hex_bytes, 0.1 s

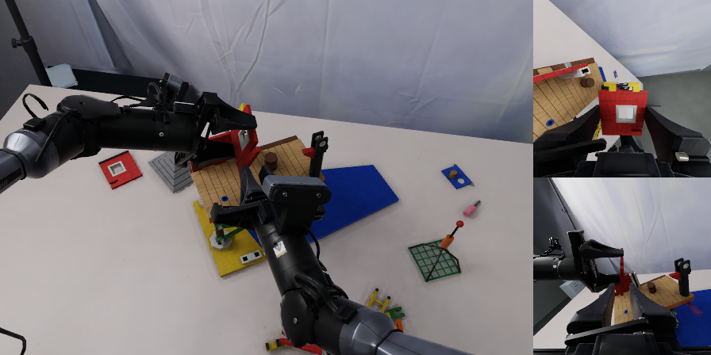R -16 472 367, -32 7 95, 88 38 27, 24. L -45 463 438, 89 38 26, 41 -91 -8, 71. Camera 734, 0 79 61, 100 0 0

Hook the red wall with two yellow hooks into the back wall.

7FE7FA82C800800800C0E8068027FF800800800B33
